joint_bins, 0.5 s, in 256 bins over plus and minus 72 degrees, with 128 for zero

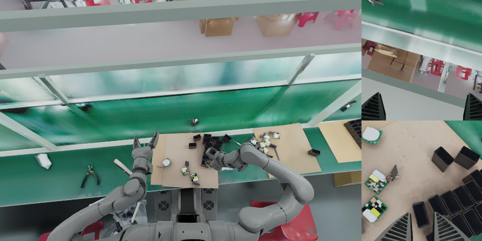R joints -22 -72 -52 -137 130 -79 -44, 394 -137 154, 28 26 -92, 81 -59 7, 31. L joints 137 79 -61 -164 59 -1 -70, 475 230 371, 94 0 -35, -10 95 -28, 119. Camera 39 36 1324, 49 0 -87, 0 -100 0

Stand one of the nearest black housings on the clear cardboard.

183 149 64 145 112 128 154 33 128 128 128 128 128 128 128 253
